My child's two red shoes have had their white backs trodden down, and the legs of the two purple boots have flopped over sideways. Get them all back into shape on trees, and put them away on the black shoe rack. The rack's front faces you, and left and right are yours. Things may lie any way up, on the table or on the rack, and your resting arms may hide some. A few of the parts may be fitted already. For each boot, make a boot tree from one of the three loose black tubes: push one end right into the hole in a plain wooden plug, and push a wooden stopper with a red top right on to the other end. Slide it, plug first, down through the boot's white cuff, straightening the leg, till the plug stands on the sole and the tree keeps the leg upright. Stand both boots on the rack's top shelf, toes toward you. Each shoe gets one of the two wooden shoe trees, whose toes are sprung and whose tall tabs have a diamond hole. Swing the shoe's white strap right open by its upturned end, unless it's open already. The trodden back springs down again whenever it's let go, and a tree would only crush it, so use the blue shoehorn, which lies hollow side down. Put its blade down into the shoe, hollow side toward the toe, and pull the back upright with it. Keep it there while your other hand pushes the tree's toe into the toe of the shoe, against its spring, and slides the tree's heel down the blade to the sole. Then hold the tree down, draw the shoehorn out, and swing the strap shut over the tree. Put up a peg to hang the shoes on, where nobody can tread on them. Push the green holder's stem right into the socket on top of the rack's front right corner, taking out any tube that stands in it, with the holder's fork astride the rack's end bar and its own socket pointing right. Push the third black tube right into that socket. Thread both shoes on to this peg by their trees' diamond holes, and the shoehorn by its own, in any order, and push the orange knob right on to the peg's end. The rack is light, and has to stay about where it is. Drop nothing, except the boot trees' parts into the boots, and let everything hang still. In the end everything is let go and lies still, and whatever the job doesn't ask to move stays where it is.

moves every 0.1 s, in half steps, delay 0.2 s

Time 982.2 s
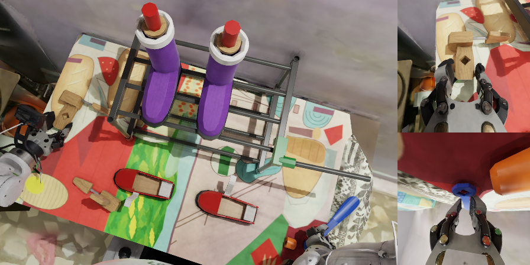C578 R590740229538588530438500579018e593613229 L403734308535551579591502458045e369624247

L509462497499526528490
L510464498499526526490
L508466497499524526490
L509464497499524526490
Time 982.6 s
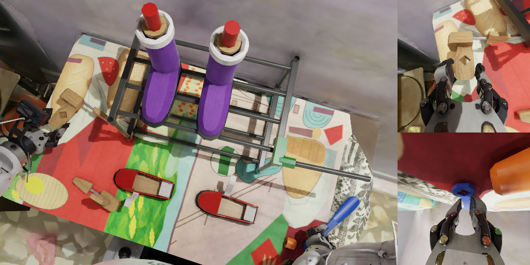C578 R590740229538588530438500579018e593613229 L404727307539559571580516443045e364613242

L510464498499524528490
L511464500499524526490
L513464500499526526490
L512464498499526526490
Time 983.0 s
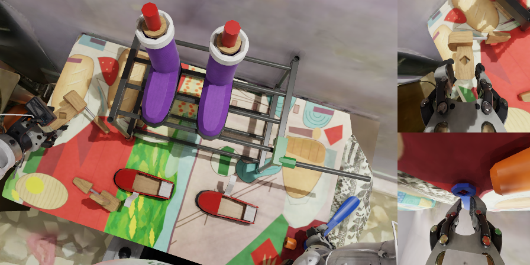C578 R590740229538588530438500579018e593613229 L406720305537570561561531427045e361606235

L513464500499524526490
L512466498499524526490
L515466499499526526490
L512470498499526528490
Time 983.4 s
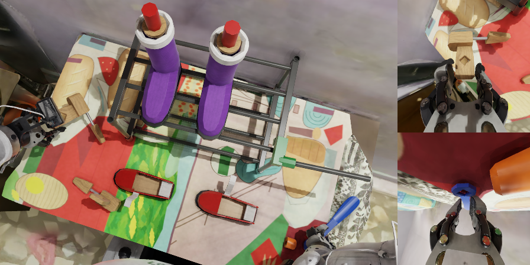C578 R590740229538588530438500579018e593613229 L407715303533579552538540416045e359603230

L513474500501526527490
L514476497499526526490
L514480497499526526490
L515482499501528525490
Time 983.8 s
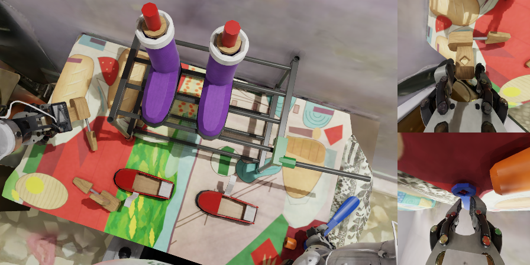C578 R590740229538588530438500579018e593613229 L409710302525586545512543411045e359602229

L516488496499528526490
L516492498499528528490
L518496498501528525490
L518498498501528525490
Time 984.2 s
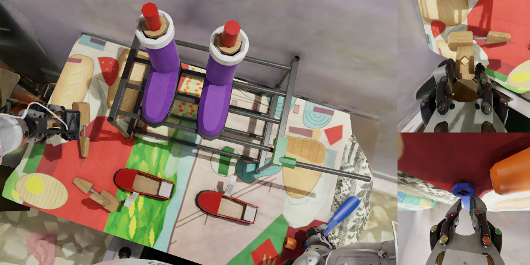C578 R590740229538588530438500579018e593613229 L411708301515590540485542410045e359602231

L516502496499528526490
L518504498501528525490
L518508498501530525490
L519512495499530526490
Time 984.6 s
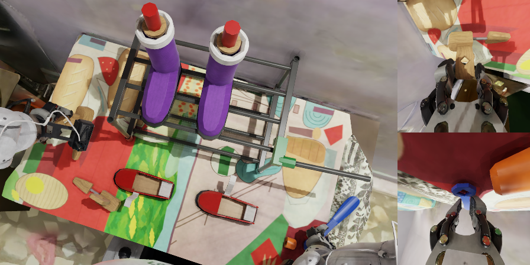C578 R590740229538588530438500579018e593613229 L413708301505592538460537416045e361604236

L517514494499528528490
L517514494499528526490
L516514492499530526490
L512514493499530528490e516528528
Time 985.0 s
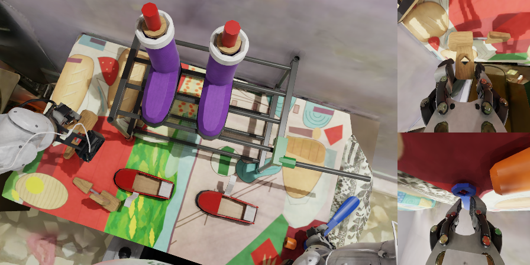C578 R590740229538588530438500579018e593613229 L416711301495593537437526426045e364608243

L514514493499528526490e518530527
L516516492498528524490
L515516495499528526490
L513518495499528528490
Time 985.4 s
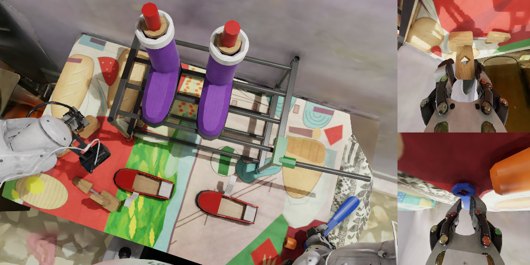C578 R590740229538588530438500579018e593613229 L418713300485591539420512442045e368613250

L509520497500518517490
L505520496500506506490
L497516499e513494519
L499514498499502503490e514490521
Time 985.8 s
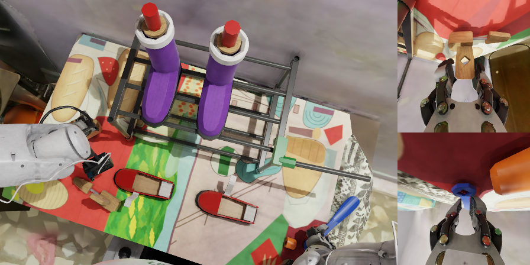C578 R590740229538588530438500579018e593613229 L420716300478588542412501452045e372616255

L499510503
L501512502501504502490
L500512500
L499508496e509494512
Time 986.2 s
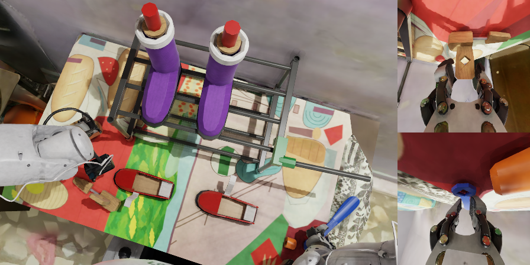C578 R590740229538588530438500579018e593613229 L421719300478588542411500454045e374615258

Le508492510
hold
hold
hold
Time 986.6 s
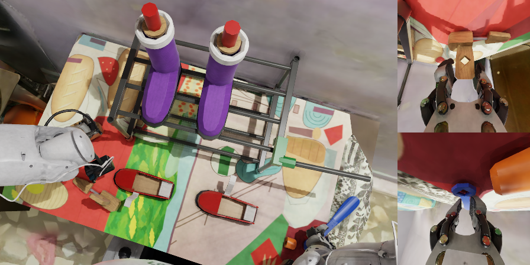C578 R590740229538588530438500579018e593613229 L420720299478588542411499454045e375615259

hold
L498502501
L499506503
L501508502
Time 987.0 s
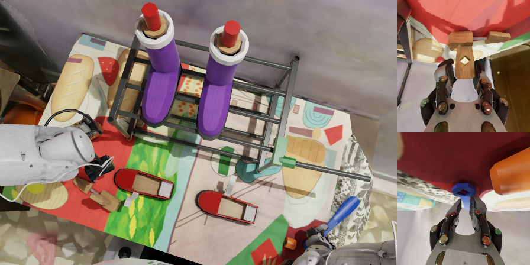C578 R590740229538588530438500579018e593613229 L420720299478588542411499454045e376615259

L500508500e514492516
L499508498e515488518
L500500500
L500500500500500500490
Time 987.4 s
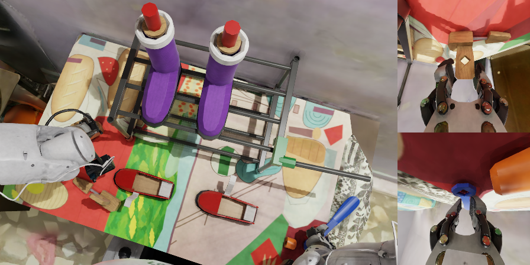C578 R590740229538588530438500579018e593613229 L420720300478588543411500455045e377614260

hold
hold
L499502498500500500518
L499502498500500500518
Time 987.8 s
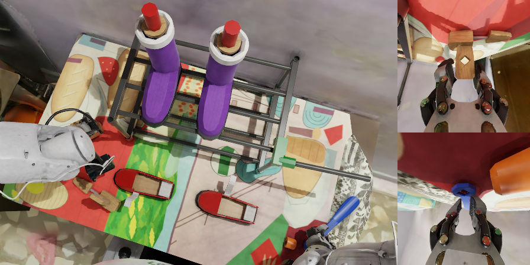C578 R590740229538588530438500579018e593613229 L420720300478588543411500454045e377613261

L499500498500500500516
L500500500
hold
hold
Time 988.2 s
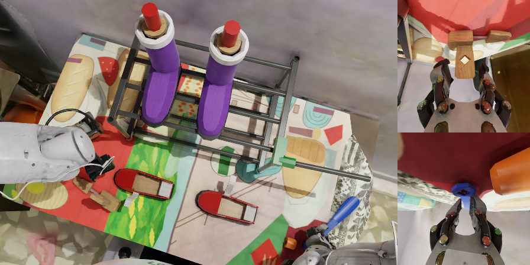C578 R590740229538588530438500579018e594612229 L420720300478588543411500455062e377613261

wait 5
R494474502499502503490 L507470485
R490448502 L516438469
R470444511494508506490 L519448465493496492470
R453450517489516510490 L516472467486492484470
R440452528492516513490 L507482468484490485480
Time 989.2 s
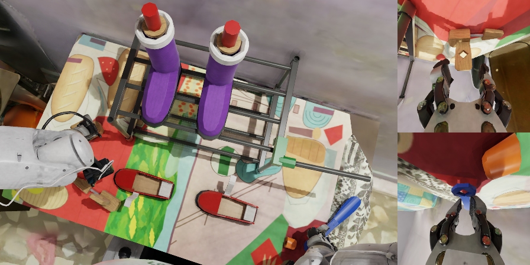C578 R589734229537589527440501580018e594607229 L422714296478588541411499454057e375611259

R463470522497508510490 L505486483492494490495e493476492
R462472518495510510490 L505492485492494490500e494476494
R452464515490516512490 L505496477487492488500
R435456527491516516490 L506496475484490485500
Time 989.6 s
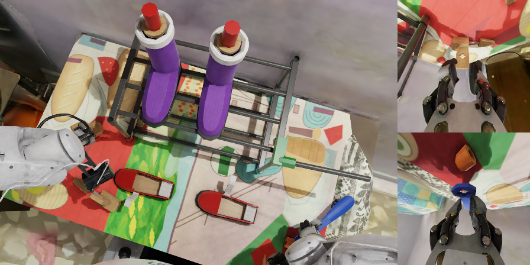C578 R580726231532593516449503586018e594597227 L424711289485594531414503449032e371607255

R459470521497508510490 L503496484490492489500
R456472520497508510490 L502496487492492490500
R446468515492514513490 L505498477486492486500
R435462526493516517490e508484487 L506496475484490485500
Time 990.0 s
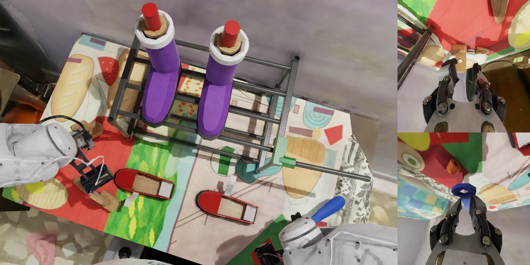C578 R570720234526596507457504590018e594591226 L424711285492597521418505443032e368605251

R458474519498510511490e509492488 L502496487490492491500
R454478521498510513490 L502496487490494489500
R442474515495512517490 L505498477486492486500
R432468524499514520490 L503496478486488486500e488490479
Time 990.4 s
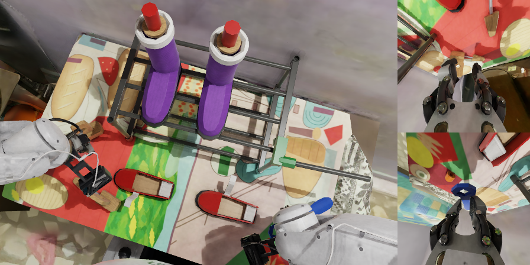C578 R559714236516599501465505594018e594588224 L426711280500599511421507439032e366604247

R456478518500510513490 L502496487490492491500
R455482516500508513490 L500496487490492491500
R440480515498512518490 L503498478486490486500
R428476519499514522490 L503498473484490485500
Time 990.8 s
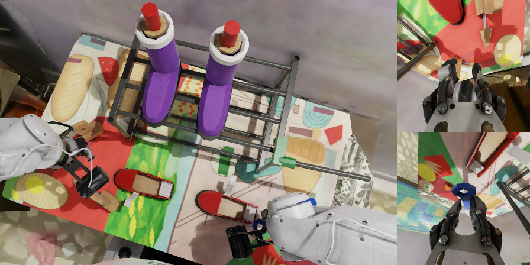C578 R550710239507600499472503596018e594587224 L426711276507600503425508434032e364604244

R452484513501508515490 L501498485490494491500
R451484511501508515490e508512497 L499498485490492491500
R438480510499512520490e508516499 L503498478486490486500
R428478513499514522490 L502500476484490485500
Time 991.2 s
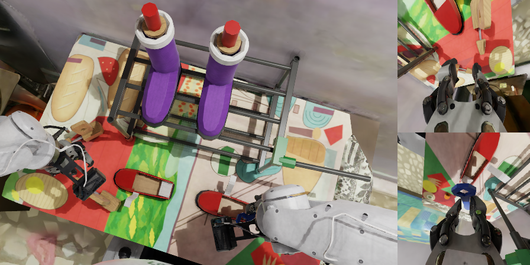C578 R537705242494600499480500598018e594588224 L427710271518598494431508429032e362604239

R451486511501510515490 L501500485490492491500
R451486511501508515490 L500500483490492491500
R438480512499512520490 L504498475486492486500
R426476514499514522490 L501500474484490485500
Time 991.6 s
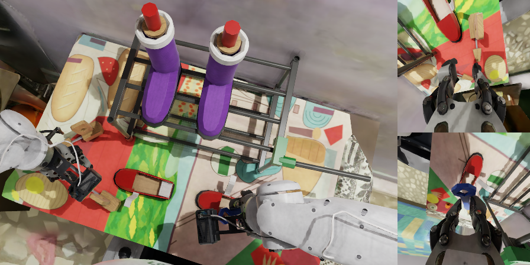C578 R526702244482598500489498599018e595590224 L428710267527595486435507424032e361604236

R450486509498508513490 L500500483488492491500
R452486509499506515490 L500500483488492491500
R438480512500512519490 L504498475486490486500
R428476513499514522490 L501500472484490485500
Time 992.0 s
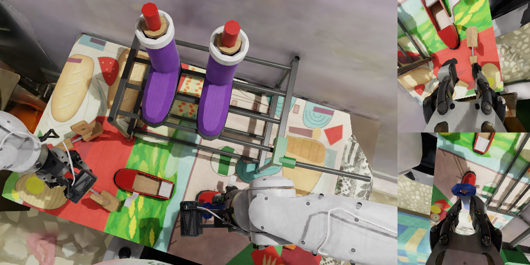C578 R515698247470595501496498600018e594592226 L429710262536591479440505420032e360604234

R451484507499508515490 L500502481488494491500
R450486509499508515490 L500502483488492491500
R436482512499512520490 L504498475486490486500
R426478514499512522490 L502498471484488485500
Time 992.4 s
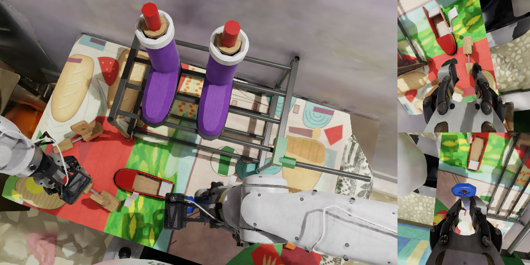C578 R504695249459591504505498600018e593595228 L430710258546585473445503416032e359604232

R452488509498506513490 L500500483488492491500
R450490509500506517490 L498502494
R436488517500512523490e478506521
R431488516498512524490e471504525
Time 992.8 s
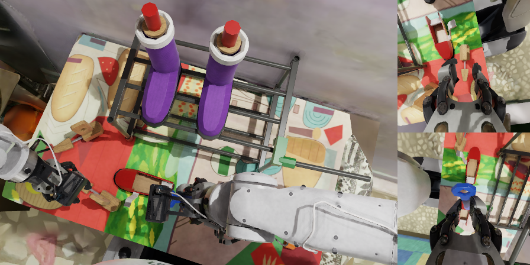C578 R492691252448585508513499599018e591598231 L430710254553579469450500414032e359604231

R437498520500508523490
R440504524501508525490
R445506520499508522490e470518523
R466504512498504513490e469492520
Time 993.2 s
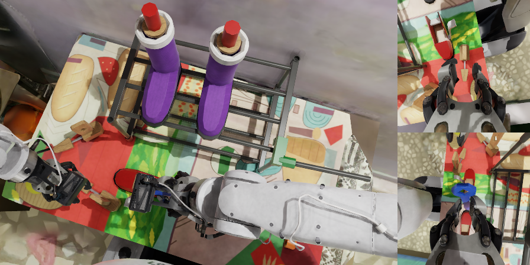C578 R479690256434574512520502598018e586600234 L430710254553579469450500414032e359604231

R476506511502502510490
R476504515502504510490
R474506509500502511490e474500516
R476504509500502511490e470488517
